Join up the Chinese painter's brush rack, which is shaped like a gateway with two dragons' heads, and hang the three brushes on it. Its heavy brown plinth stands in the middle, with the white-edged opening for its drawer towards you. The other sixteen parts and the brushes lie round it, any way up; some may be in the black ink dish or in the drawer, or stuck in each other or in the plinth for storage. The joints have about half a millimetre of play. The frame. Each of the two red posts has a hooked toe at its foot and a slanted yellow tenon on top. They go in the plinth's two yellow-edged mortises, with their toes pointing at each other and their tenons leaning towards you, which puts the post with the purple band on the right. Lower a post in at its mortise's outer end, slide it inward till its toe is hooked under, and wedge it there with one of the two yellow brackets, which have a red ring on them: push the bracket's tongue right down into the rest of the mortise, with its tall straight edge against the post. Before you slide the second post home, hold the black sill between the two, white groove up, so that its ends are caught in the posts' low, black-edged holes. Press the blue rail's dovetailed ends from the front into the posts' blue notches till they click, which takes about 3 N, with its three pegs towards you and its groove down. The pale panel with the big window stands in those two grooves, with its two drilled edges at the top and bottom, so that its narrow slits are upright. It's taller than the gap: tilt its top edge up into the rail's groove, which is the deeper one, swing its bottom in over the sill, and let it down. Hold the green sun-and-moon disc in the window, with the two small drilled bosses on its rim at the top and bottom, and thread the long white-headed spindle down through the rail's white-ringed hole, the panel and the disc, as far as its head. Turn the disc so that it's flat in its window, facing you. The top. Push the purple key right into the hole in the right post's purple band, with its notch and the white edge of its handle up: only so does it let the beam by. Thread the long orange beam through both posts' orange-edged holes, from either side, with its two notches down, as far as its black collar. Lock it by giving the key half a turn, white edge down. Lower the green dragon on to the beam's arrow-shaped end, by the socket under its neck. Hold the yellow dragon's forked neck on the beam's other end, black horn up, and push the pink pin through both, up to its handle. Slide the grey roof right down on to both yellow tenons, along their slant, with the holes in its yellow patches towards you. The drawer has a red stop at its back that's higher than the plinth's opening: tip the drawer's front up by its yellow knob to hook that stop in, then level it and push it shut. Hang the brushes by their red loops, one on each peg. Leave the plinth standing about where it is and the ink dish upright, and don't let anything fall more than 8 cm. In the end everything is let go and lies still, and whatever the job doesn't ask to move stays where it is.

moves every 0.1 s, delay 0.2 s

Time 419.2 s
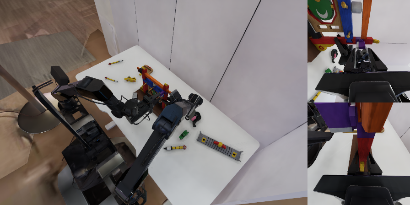C555 R512695393433528568571501570022 L508673382574500567499400502039

hold
hold
hold
hold
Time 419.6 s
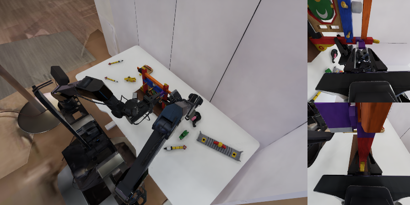C555 R512695393433528568571501570022 L508673382574500567499400502039

R498499499
R497500497500502500490
R495499496
R494499495500502500490
R494499495
R493499494500502500490
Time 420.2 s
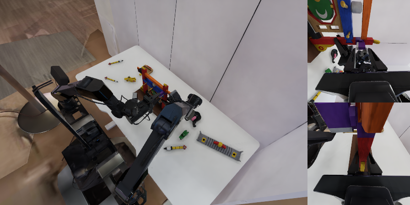C555 R512695392435528570573500568022 L508673382574500567499400502039

R494499496
R495499497
R497499499
R497499499
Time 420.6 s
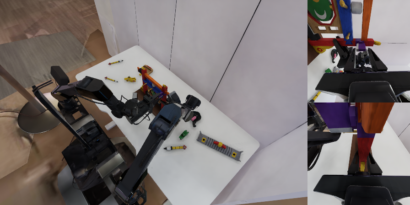C555 R511695391437529572575499566022 L508673382574500567499400502039

R497499499
R497499499
R497499499
R497499499
R498499500
hold
